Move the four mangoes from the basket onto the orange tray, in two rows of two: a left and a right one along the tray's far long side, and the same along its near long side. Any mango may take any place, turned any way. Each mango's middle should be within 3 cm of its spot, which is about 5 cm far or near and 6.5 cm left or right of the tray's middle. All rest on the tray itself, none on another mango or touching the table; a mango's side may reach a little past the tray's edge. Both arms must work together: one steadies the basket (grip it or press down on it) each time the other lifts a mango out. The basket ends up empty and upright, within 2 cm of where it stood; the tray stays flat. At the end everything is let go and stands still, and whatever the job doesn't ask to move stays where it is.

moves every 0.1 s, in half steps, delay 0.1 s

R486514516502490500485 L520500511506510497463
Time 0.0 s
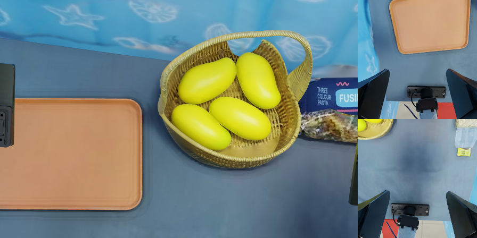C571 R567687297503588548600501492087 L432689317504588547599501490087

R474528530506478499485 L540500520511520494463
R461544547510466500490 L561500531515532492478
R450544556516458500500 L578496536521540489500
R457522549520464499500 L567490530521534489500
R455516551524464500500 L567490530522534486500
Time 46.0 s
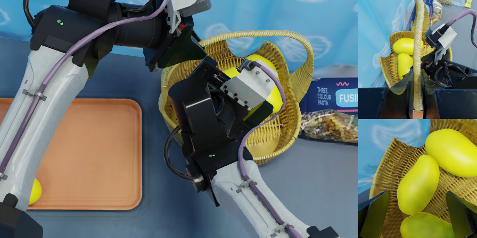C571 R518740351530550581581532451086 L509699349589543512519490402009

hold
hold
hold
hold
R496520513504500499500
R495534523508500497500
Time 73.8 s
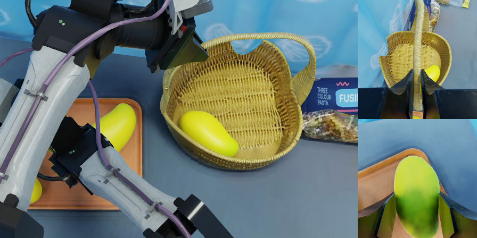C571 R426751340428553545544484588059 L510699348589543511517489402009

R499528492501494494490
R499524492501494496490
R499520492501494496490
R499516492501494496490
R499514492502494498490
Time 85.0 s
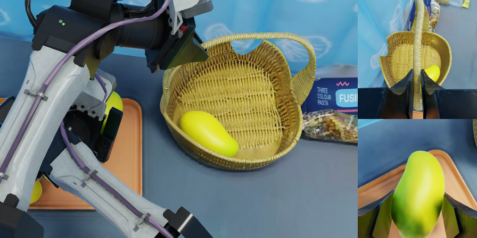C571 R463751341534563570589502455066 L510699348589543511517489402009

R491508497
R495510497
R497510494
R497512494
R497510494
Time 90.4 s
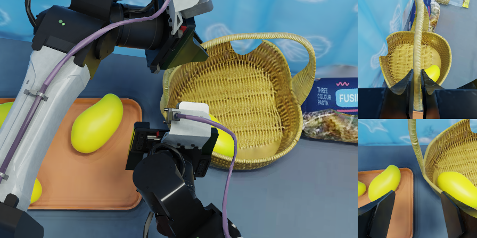C571 R496724328489535593598520504071 L510699348589543511517489402009

R552468524517460507500
R549472527517458507500
R541480530513456508500
R535486531511454508500
R527496532505450509500
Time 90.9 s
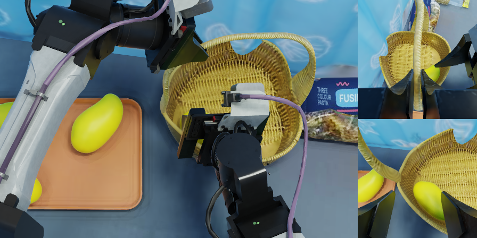C571 R512725335474535590595525517071 L510699348589543511517489402009

R521514533499448508500
R508524527493446509500
R501526518489446508500
R492532501483446509500
R488540490477450508500
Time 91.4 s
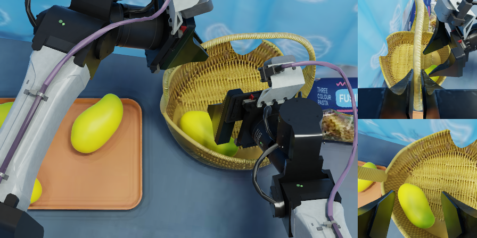C571 R520731342453540579587534535071 L510699348589543511517489402009

R487548480471452507500
R488548474471456507500
R490536473479464505500
R491532469479468505500
R493528471481472507500
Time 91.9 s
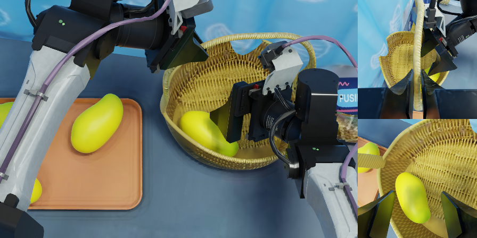C571 R520738340438551560579544544071 L510699348589543511517489402009

R494526477481474507500
R497524478485478506500
R496522476483478507500
R498520476483478509500
R501520478481476509500
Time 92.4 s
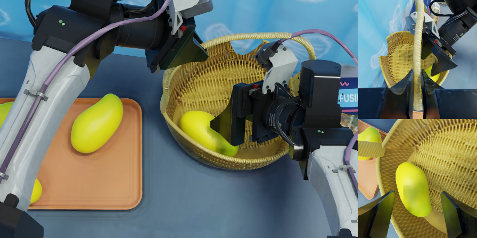C571 R520741339432555548574550546071 L510699348589543511517489402009

R500520476483480509500
R496516476489482508500
R494510477493486507500
R496504484497490507500
R496504490499492506500
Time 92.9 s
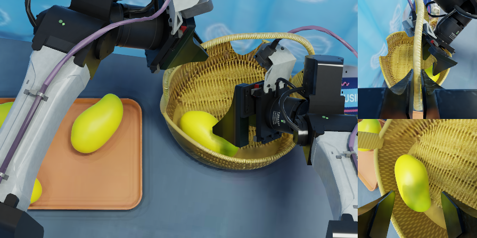C571 R520743337429558541571554546071 L510699348589543511517489402009

R497504492499492506500
R497504494501492506500
R497502496501496504500
hold
hold
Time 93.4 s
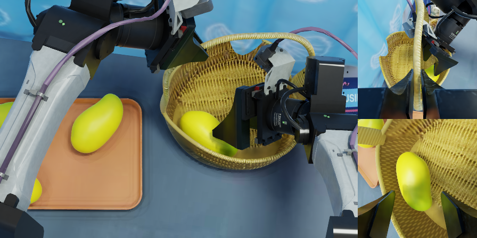C571 R520743336426556538567556548071 L510699348589543511517489402009

hold
hold
hold
R484514500495506505500
R470524501491508509500
R462530502490512512500
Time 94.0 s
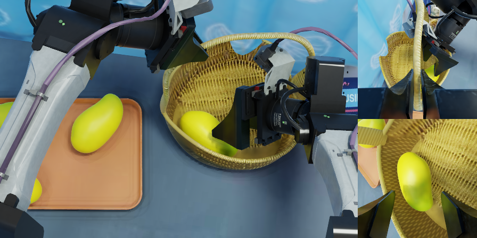C571 R519744336426555539567557547071 L510699348589543511517489402009

R460532504491510509500
R461528508495506507500
R470520513500506502500
R476520512
R479520509
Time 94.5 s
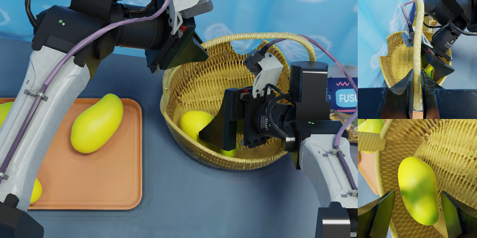C571 R513748336424553538565562544071 L510699348589543511517489402009

R481522509
R483524511500506498500
R483526509500506498500
R489524508499506496500
R493520507499506496500
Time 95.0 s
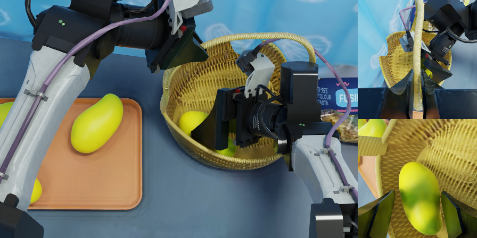C571 R510749336423552538564563544071 L510699348589543511517489402009

R497516507499506496500
R497514507499506496500
R497514507499506496500
R497514507499506496500
R499514504499506496500
R500510502
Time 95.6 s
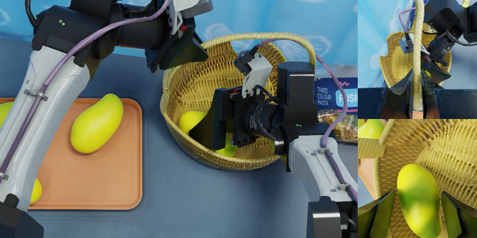C571 R510751337424553539565562543071 L510699348589543511517489402009

R500506502
hold
hold
hold
R502502498
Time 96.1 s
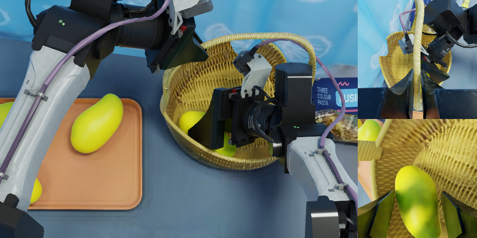C571 R510751338425553540566562542071 L510699348589543511517489402009

hold
hold
R502502498
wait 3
R501504496
R501506492
R501506492498500500460
R501506494498500500460
R501502496500500498460
R501502496500500498460
R501502496498500498460
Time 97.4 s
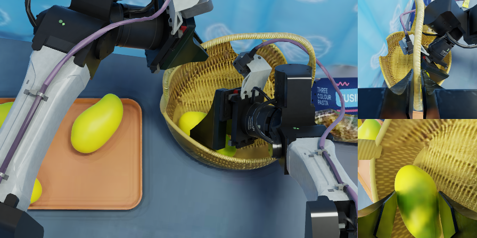C571 R509751337425553540566562542060 L510699348589543511517489402009

R501502496498500500460
R501502496
R501502496
R501502496
R501502496
R501502496
R501502496
R501502496
R501502496
R501502496
R501502496
R501502496
R501502496
hold
R507490503508502499490
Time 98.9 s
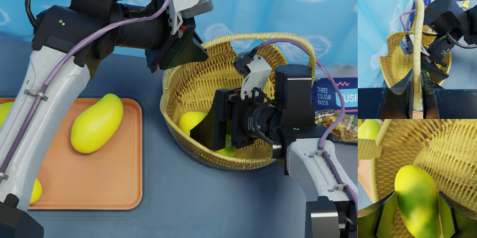C571 R509751337425552540566562543060 L510699348589543511517489402009

R511480508516504498490
R518464513526506498490
R522446523536508498490
R525430529546508499490
R524414535554506498490
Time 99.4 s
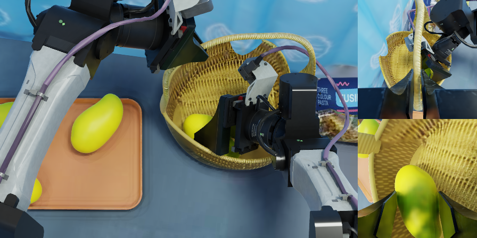C571 R513751335428551548570557543060 L510699348589543511517489402009

R516394536562504498490
R512376537569502499490
R510358537571500501490
R508344537571500501490
R500338528565498502490
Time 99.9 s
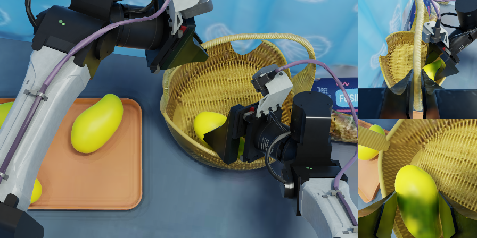C571 R516742334432542560573546551060 L510699348589543511517489402009

R491336520559494503490
R479348505551492504490
R466360491543490503490
R454384475533488505490
R440398463525486504490
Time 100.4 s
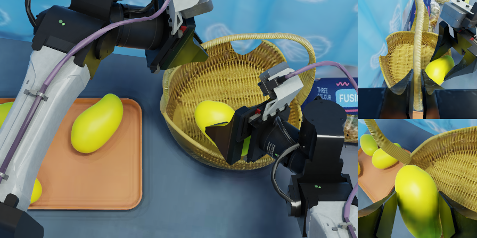C571 R514725331430530565571536560060 L510699348589543511517489402009

R435424459517486503490
R433442460511488504490
R434460464507488505490
R434470468503490506490
R433474474503490506490
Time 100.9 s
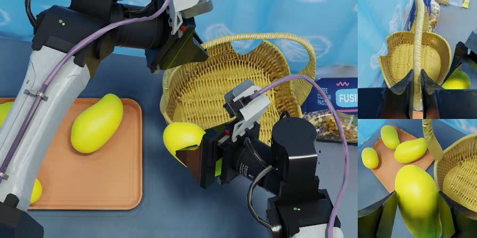C571 R501725319424534556565538566060 L510699348589543511517489402009

R432476480505492505490
R431480484503492506490
R429488489501492506490
R426498495499492504490
R421508500495492505490
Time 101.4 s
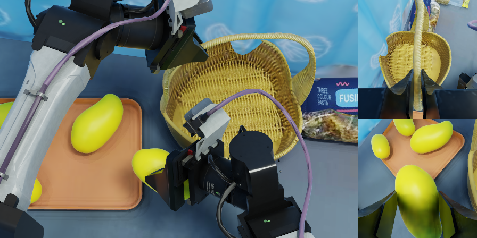C571 R489731311421540547561542567060 L510699348589543511517489402009

R441490511501494506490
R435480522504494510490
R424472532504494510490
R420470533504492512490
R412474536500490512490
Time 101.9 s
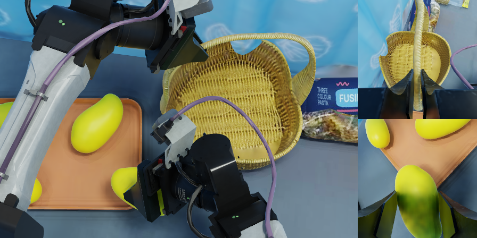C571 R478742308421549537560546565060 L510699348589543511517489402009

R411478540496490511490
R409480542494490511490
R415484537489490510490
R426484532487490510490
R432482531488488512490
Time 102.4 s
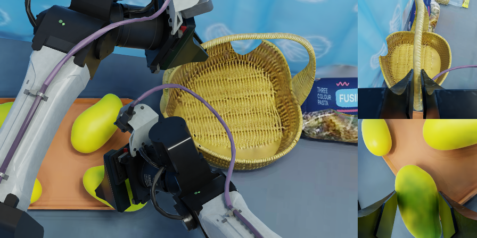C571 R467748312421555528558552563060 L510699348589543511517489402009

R441478523490488514490
R448478516490486514490
R453476511490486514490
R457476511490484514490
R464476505492486513490
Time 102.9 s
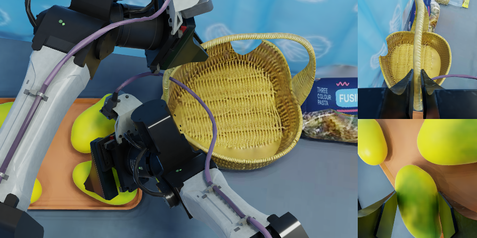C571 R462751315421558520557557559060 L510699348589543511517489402009

R470482505496490513490
R474488504498492512490
R474492504498492512490
R474498504500492512490
R475498506500492510490
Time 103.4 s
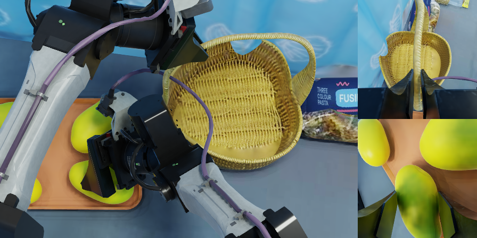C571 R461751315420557517555559559060 L510699348589543511517489402009

R477498506500494510490
R477498506500494510490
R477498506499494508490
R479498505499494508490
R479498505499494508490
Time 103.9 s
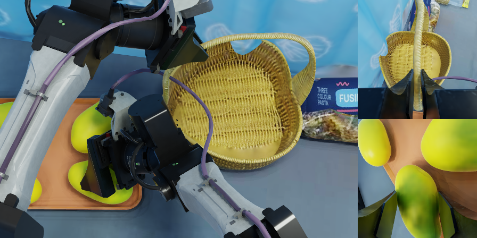C571 R461751315419556516553560560060 L510699348589543511517489402009

R483498505501496508490
R486498504
R490496504
R494496503
R496498503
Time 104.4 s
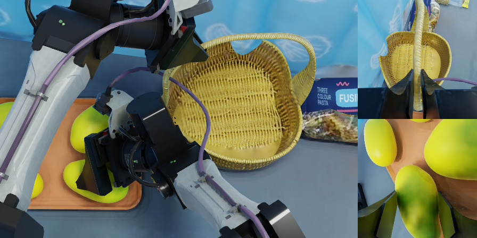C571 R459752315417553514550562560060 L510699348589543511517489402009

R496498503
R496496503
R498498502
hold
hold
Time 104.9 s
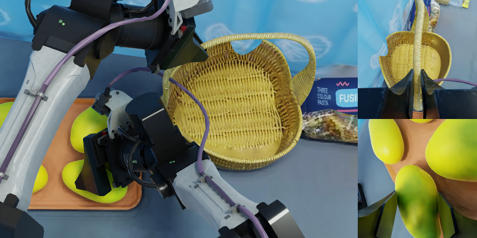C571 R458752315416553514550562560060 L510699348589543511517489402009

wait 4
R500496502500500500517 L500500500500500500540
R500496502500500500517 L500500500500500500540
R500498502500500500516 L501496496499504496532
R504502501 L512474484500510490500
R507502503 L517460477504512487500
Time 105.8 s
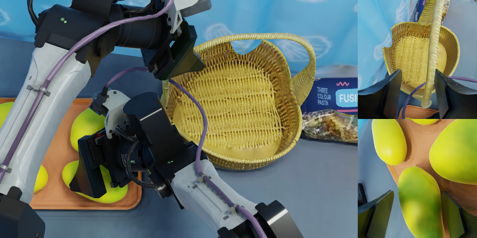C571 R458751315416552514549562561075 L508705351586549515523488403050

R507502503 L517460479504512487500
R506502501 L515462479504512487500
R506502501 L511464482504510489500
R512494502502502498500 L500460486505506491500
R520484501506502497500 L490458489505504495500
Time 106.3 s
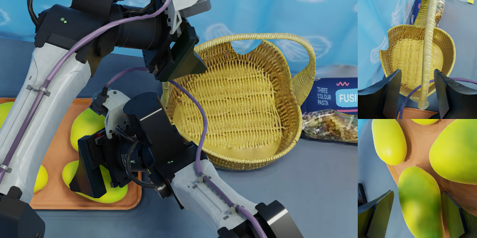C571 R458751315416552514549562561075 L509703349588546511519486403050

R528470500512504498500 L476450492506502497500
R538456496518506497500 L467444493508502497500
R543438493524508498500 L454444493506500499510
R542420496531508501500 L450448490504500499510
R532404495537508506511 L455450487504502499521
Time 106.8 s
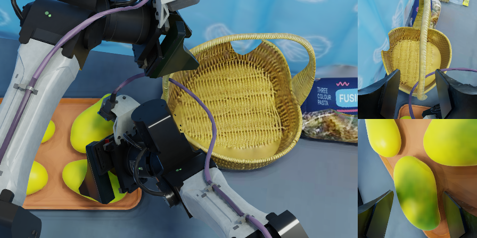C571 R464750313420556520555556562076 L504696349589544512519487403059

R524400496540506508511 L463458485502502500516
R516406500540506510507 L469468485500502500510
R503420508534502511500 L480482487
R499426508532502511500 L484490490498502502512
R495426507530502514500 L487492494500500502512
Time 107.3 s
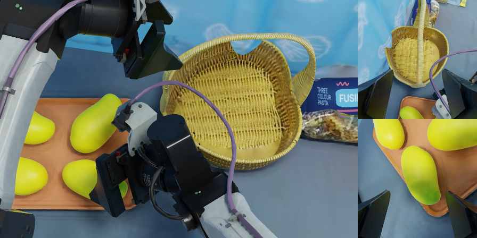C571 R469742311422554530558547566086 L499690347589544511518488402079

R494424501530500514500 L487490496500500500507
R490420502532498513500 L486496500
R486418502532498513500 L486494500
R488422500530498514500 L488492500
R490424500528500514500 L488494500
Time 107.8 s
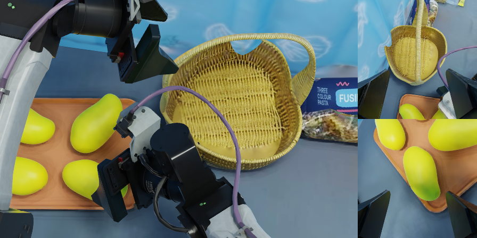C571 R470739309423553536560542568086 L497688347589543511518489402086

R490430502526498514500 L490498500
R488434504524498514500 L492500501
R487438506523496515500 L494504503
R485440506521496515500 L496504503
R484438504521496515500 L497504505
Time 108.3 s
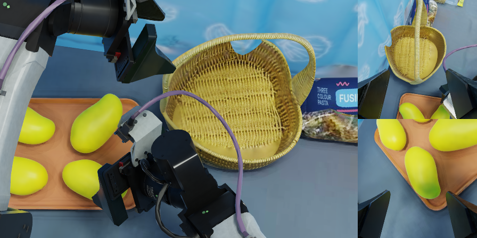C571 R471738309423552538561540569086 L496688346590543511518488402086

R484438504521496515500 L497504505
R487444506518496513500 L497506505
R489460506514496510500 L499510504
R494484503505498505500 L501510504
R498498500 L501510504
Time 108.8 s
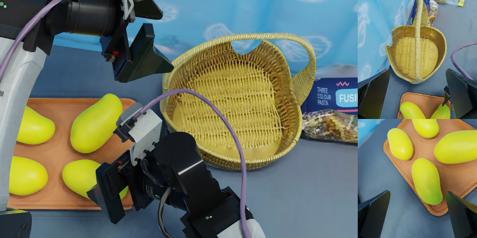C571 R470730310420543542558537573086 L496687347589543512518489402086

L501508504
R499502496 L500506502
R499502496
R499502496
R499502496
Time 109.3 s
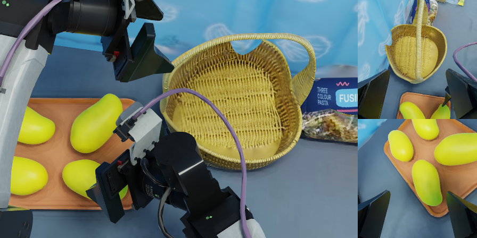C571 R469730310420543542558537573086 L496688347589544511518488402086

R499502496
R499502496
hold
hold
hold
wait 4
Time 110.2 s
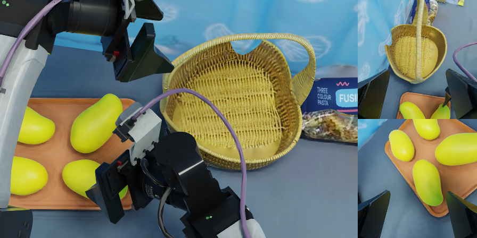C571 R469730309420543541557537573086 L496688347589543511518488402086

hold
hold
hold
hold
hold
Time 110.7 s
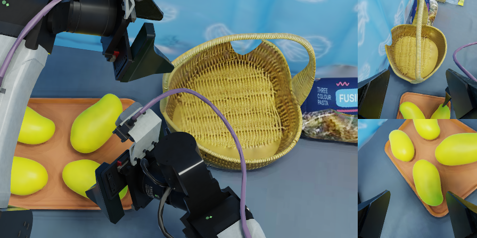C571 R469730309420543541557537573086 L496688347589543511518488402086

done
